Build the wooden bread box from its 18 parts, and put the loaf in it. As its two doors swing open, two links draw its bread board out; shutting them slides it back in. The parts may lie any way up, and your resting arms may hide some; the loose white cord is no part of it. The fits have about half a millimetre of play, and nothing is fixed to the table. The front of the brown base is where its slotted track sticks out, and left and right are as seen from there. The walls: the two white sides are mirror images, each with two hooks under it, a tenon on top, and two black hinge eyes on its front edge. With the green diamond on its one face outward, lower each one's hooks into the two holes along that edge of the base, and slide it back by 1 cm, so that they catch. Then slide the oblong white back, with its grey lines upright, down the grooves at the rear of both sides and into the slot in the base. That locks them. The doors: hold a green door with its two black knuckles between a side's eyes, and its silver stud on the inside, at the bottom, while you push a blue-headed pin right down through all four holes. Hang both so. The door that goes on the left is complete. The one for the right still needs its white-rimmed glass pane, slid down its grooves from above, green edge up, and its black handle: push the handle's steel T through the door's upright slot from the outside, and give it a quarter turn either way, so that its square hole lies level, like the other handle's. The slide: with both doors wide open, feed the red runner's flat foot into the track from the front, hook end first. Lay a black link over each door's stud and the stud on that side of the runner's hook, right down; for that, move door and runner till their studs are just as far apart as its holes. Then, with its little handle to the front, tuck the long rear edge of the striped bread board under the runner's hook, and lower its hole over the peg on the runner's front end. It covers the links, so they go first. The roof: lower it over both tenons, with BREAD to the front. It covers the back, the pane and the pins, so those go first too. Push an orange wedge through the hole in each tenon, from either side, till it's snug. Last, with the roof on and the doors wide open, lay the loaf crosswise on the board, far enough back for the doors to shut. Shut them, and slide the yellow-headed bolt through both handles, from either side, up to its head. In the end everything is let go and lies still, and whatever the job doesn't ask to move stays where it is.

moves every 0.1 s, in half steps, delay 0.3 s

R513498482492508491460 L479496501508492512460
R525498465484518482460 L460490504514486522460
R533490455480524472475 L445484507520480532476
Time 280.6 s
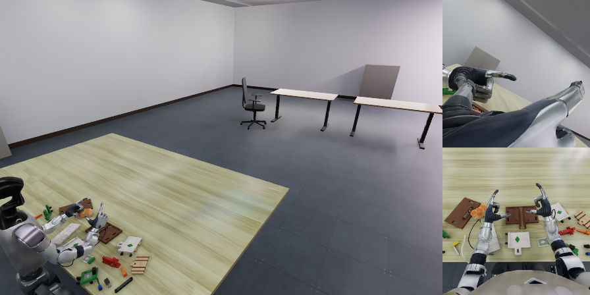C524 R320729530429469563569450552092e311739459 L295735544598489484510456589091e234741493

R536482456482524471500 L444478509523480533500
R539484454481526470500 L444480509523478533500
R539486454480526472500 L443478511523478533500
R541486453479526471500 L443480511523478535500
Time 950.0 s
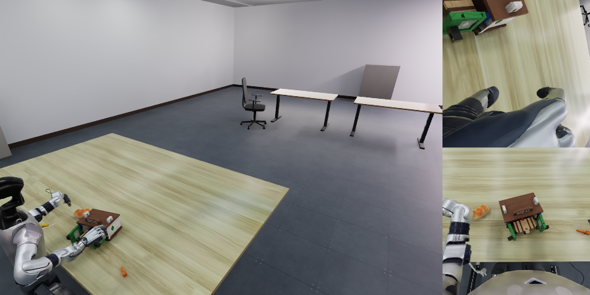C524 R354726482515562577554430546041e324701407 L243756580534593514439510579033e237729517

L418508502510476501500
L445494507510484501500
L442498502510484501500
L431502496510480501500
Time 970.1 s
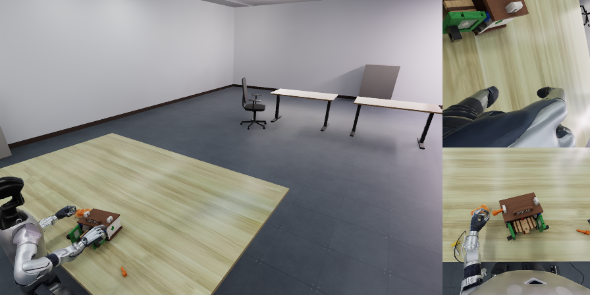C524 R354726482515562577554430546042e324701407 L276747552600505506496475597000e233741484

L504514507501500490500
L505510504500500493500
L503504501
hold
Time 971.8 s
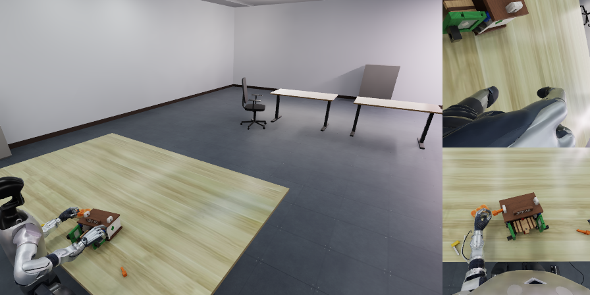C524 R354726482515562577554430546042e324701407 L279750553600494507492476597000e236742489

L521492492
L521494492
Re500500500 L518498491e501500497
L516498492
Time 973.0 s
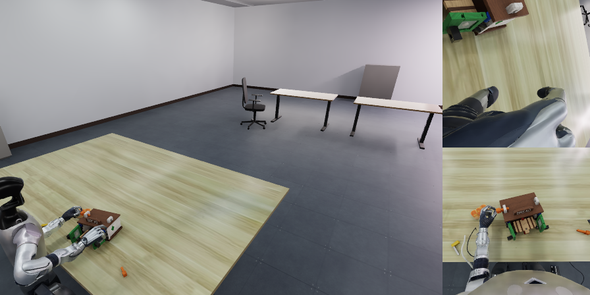C524 R354726482515562577554430546042e324701407 L286747552599494508490475596000e238742487

L508502495
L507502496
L507502496
L507502496
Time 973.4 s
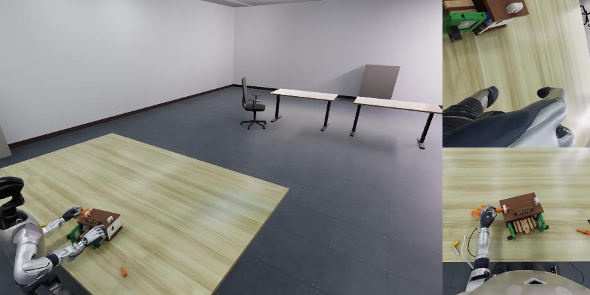C524 R354726482515562577554430546042e324701407 L286747552599494509490475596000e238742487

L507502496
L505502497
L505502497
L505502497
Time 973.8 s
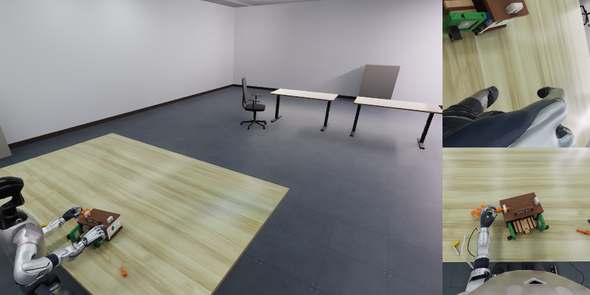C524 R354726482515562577554430546042e324701407 L286747552599495509490475596000e238742487

L503502498
L503502498
L503502498
L503502498
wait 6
R515524490490502506495 L486502500
R532548480478504514495 L471502502
R534552476476506515500 L464500504
R538554474475506516500 L452494507503494501540
R540558474473506517500 L439486513507488503540
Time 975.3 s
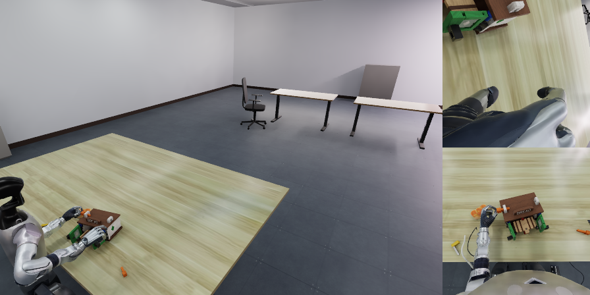C524 R356727481514565575555432548041e325700407 L286748552600496507492474596000e238742487

R537554476476506515500 L444482512509488504531
R538558474476506518500 L449472513515486509510
R540562470474508519500 L449468513520484516505
R538556474476506518500 L453468511519484519500
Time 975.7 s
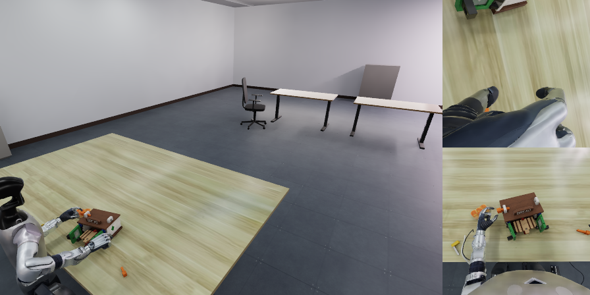C524 R363738477509578562563447557041e327699409 L281749549600502502498473596037e234741485

R538560471473508517500 L455466512520484520500
R539564468471506518500 L453466511522482524500
R536558470473506517500 L455468512521484522500
R537562465471508518500 L454466510523484521500
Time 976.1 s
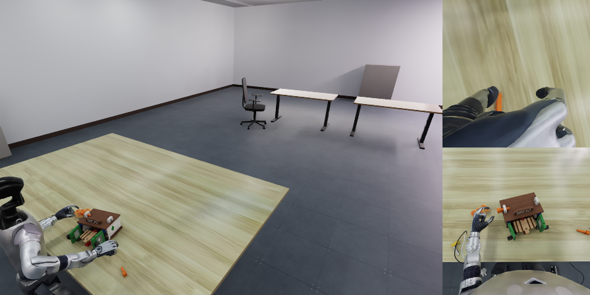C524 R368746473503585552569460561040e330699412 L276746549599510506498466594040e231741483

R540566462470508519500 L452464510524484523500
R536558467473508517500 L453468509523484521500
R537562462470506517500 L454466510524484523500
R539566461469506518500 L452464510525484524500
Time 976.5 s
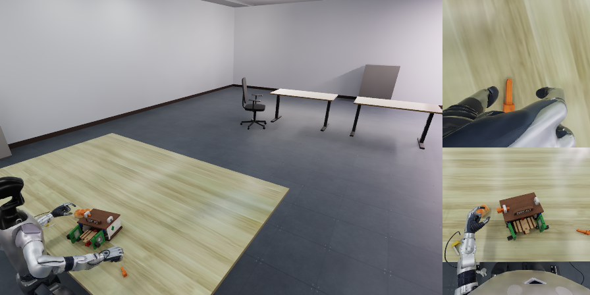C524 R374755470496592540574476563040e333703416 L272742549597523512499457590040e228740481

R538558464472506516500 L453466509521486522500
R522538467479504511500 L452462507525484524500
R508516476489502505500 L448460507527484528500
R502504489 L442454506532482534500
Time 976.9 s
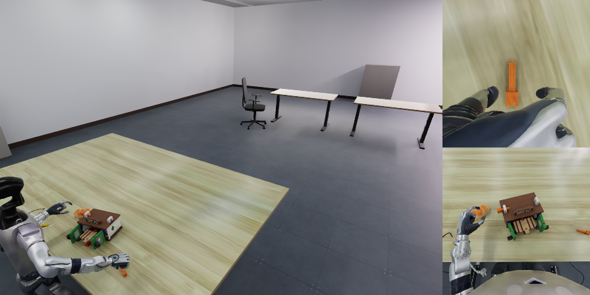C524 R381766466486596525578495563040e335709421 L267738549591537520504446584040e224739478

R505498497 L442452506533482536500
R506498498 L446454504530484533500
R506496498 L450458503527486528500
R504498500 L456464505524488523500
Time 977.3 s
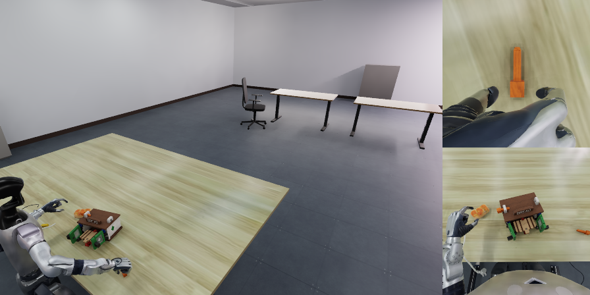C524 R381769464483596521578500562040e336711423 L261734549582549529509438578040e221738477

R503496501 L467472504519490514500
L470474505516492511500
L472474504516492511500
L471472502518492513500
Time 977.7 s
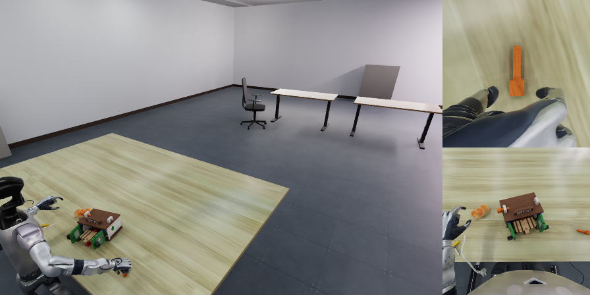C524 R382769463484596521578500562040e336711423 L256730549572558539517432571040e218736475

L472472501518492513500
L471472502516492511500
L472474501516492511500
L478476502513494506500
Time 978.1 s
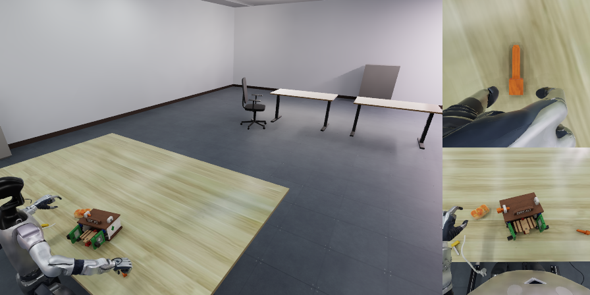C524 R382768463484597520578500562040e336711423 L253728549566561544521429567040e217735475

L482480502511496502500
L485482502509496499500
L485484502507496500500
L485484502507496500500
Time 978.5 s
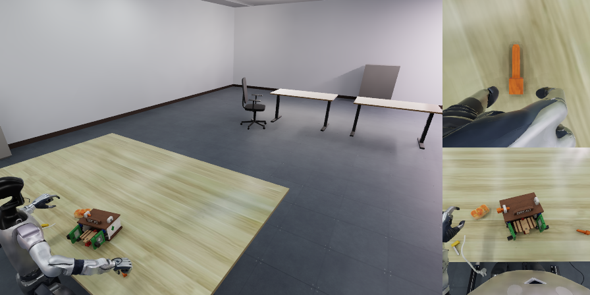C524 R382768463484597520578500562040e336711423 L252727549562562547523428565040e216734474

L485484502507496500500
L489486502506498498500
L493492500
L497496499
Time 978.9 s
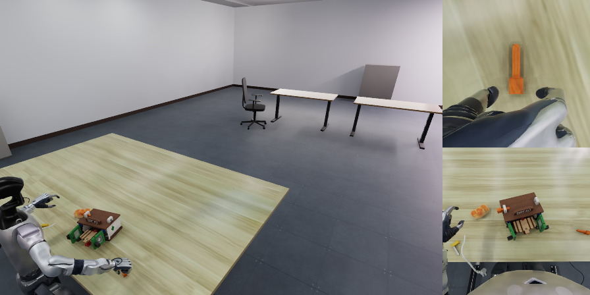C524 R382768463484597520579500562040e336711423 L251726549562562549523426564040e215734474

hold
hold
hold
R498514501
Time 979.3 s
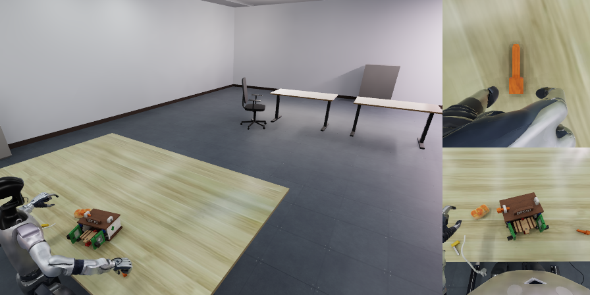C524 R382768463484597520579500562040e336711423 L250725549561561550522425563040e215734474

R497526502
R497530502
R497528499497500499500
R497524502
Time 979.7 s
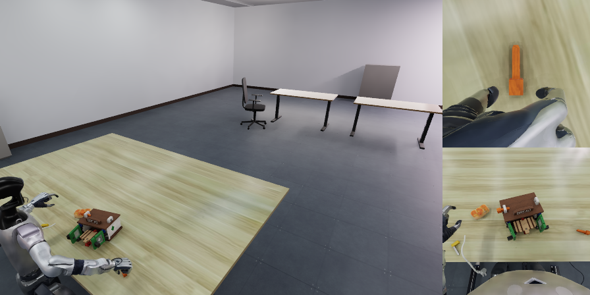C524 R382770464484596521579499562040e336712424 L250725549562561550522425563040e215734474

R497524502
R496518500
R496518500
R495518503
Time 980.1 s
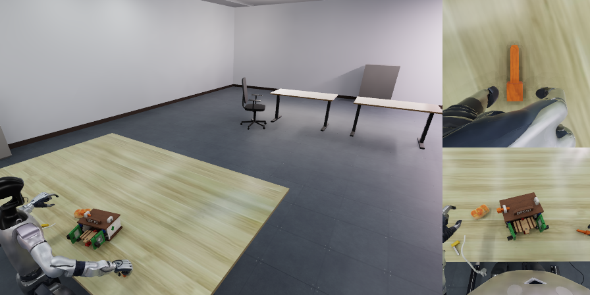C524 R382774464485597521579499561040e336715425 L250725549562561550522425563040e215734474

R495520503
R497512502
R496508500
R497504502
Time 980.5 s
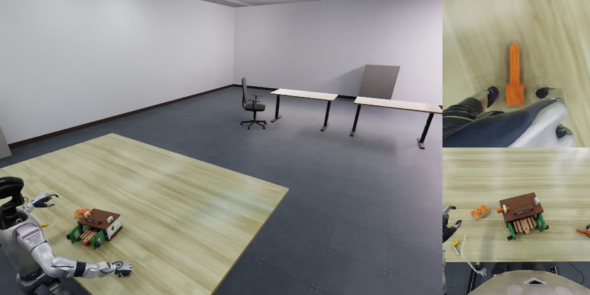C524 R382776464485597521579499561040e335717427 L250725549562561550522425563040e215734474

R497504502
R497504502
R497504502
R497504502
R497504502
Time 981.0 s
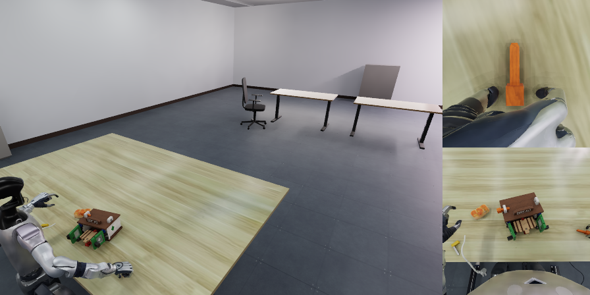C524 R382777464485597520579499561040e335717427 L250725549562561550522425563040e215734474

R497504502
R497504502
R497504502
R496504500
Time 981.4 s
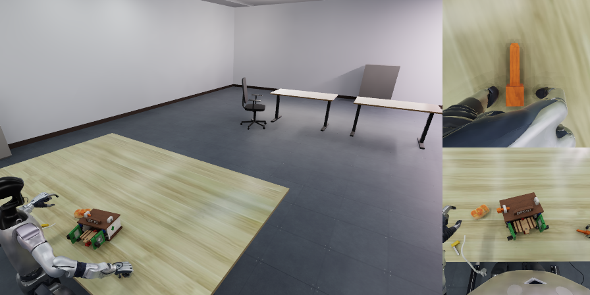C524 R382777464485597520579499562040e335717427 L250725549562561550522425563040e215734474

R497502499
R497502499
R497504499499502503461
R497504499499502503461
R502500499500502500486
R501500497500500500486
R501500497500500500486
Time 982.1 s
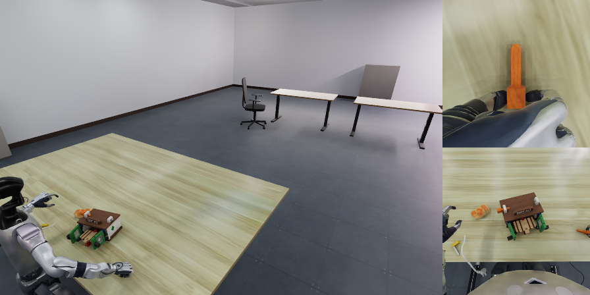C524 R381777464484597520579500562017e335717427 L250725549562561550522425563040e215734474

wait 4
R499474503
R498452504
R489444535502492499490
R483448570506486498490
R483466566504486500490
R482468561503486498490
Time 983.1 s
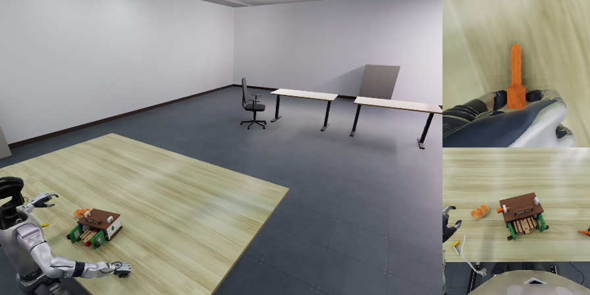C524 R380774463483597517578502562017e335715425 L250725549562561550522425563040e215734474

R480470565502484496490
R475468576501480497490
R474468578501480497490
R471470578502480499490
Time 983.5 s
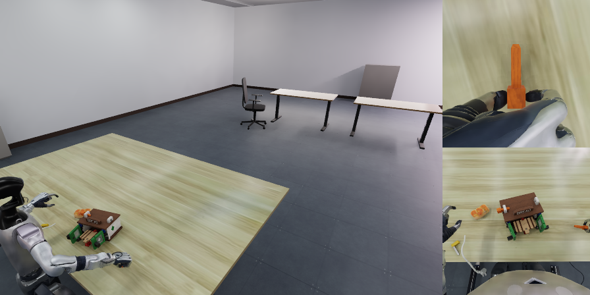C524 R376768475481596518572501569017e337713426 L250725549562561550522425563040e215734474

R469470574502480499490
R472470575501478497490
R470470576501478497490
R472470575501478497490
